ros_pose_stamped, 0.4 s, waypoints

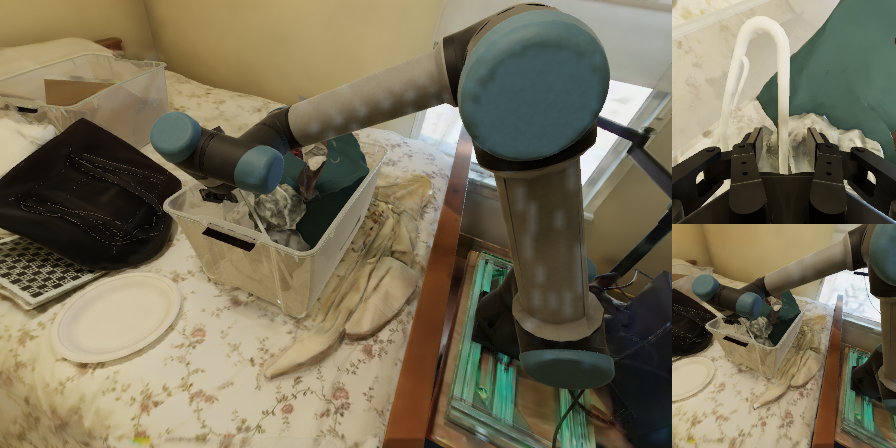R 666 70 249, 14 -60 -79, -63 -67 40, 40. Camera 217 562 715, 29 -70 -65, -90 -44 8
pose: {position: {x: 0.6660, y: 0.0700, z: 0.2494}, orientation: {x: 0.897, y: -0.299, z: 0.171, w: 0.278}}
gripper: {position: 0.0397}

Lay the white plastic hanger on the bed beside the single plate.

pose: {position: {x: 0.6663, y: 0.0672, z: 0.2428}, orientation: {x: 0.898, y: -0.298, z: 0.165, w: 0.279}}
gripper: {position: 0.0000}
